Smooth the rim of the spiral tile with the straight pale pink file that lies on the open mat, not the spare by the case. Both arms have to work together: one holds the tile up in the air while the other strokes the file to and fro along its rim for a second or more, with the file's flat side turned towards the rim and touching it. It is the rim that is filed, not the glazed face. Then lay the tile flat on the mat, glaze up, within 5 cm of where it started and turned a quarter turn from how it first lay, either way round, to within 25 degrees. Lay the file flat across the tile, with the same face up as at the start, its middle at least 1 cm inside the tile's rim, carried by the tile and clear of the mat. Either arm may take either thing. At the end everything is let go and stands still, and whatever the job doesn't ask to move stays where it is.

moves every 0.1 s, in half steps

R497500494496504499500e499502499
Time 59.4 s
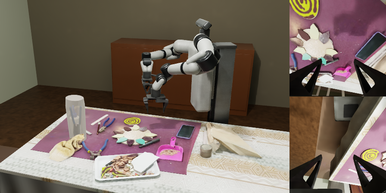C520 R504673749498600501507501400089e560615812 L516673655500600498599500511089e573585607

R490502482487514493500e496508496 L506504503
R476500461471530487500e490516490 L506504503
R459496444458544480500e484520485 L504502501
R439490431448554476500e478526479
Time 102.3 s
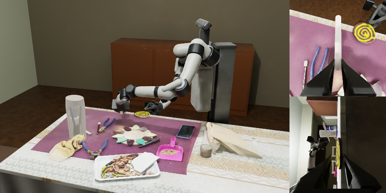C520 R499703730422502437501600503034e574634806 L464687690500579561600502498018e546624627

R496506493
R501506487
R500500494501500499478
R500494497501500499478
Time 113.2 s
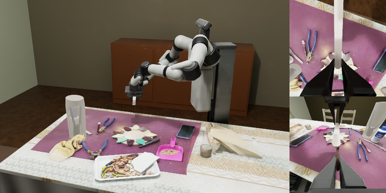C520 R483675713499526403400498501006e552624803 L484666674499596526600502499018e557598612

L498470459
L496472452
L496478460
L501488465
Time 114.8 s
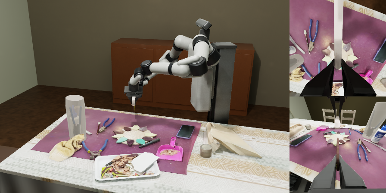C520 R483675713499526403400498501006e552624803 L484661660497597525600503499018e563592608

L498498493
L498498493
L500498494
hold
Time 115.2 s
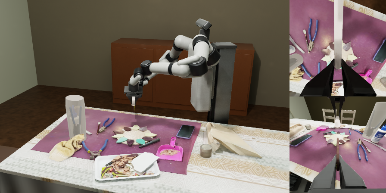C520 R483675713499526403400498501006e552623803 L484661659498597525600502499018e563592608

hold
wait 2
R496502493507504484495
R493504485513508471495
R492500476515506467495
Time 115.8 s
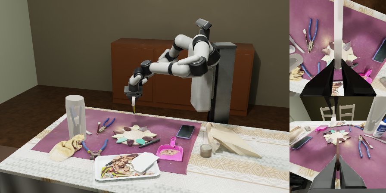C520 R482676711499532405401512505006e550621802 L484661659498597525600502499018e563592608

R491500478515506467495
R491502478515506467495
R491504478516506468495
R491506475516506468495
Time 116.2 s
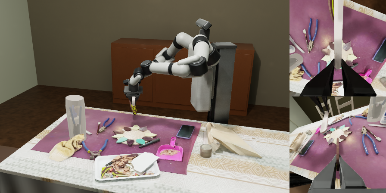C520 R480676707504541409407534512006e545619799 L484661659498597525600502499018e563592608

R490508479518506467495
R491510480516506466495
R490508479515508467495
R491510480515508467495
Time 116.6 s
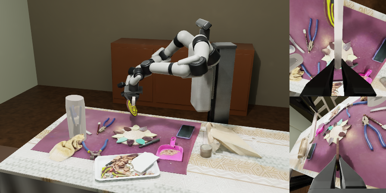C520 R478678703510550414419554522006e538618793 L484661659498597525600502499018e563592608

R492512479516506466495
R491514480518506467495
R491512478516506468495
R494512480515506467495
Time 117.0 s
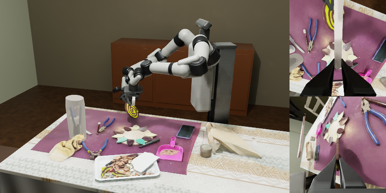C520 R476681700519556419436569533006e530618783 L484661659498597525600502499018e563592608

R492512482516506466495
R491512483515506467495
R494510480513506469495
R498506487508502480495
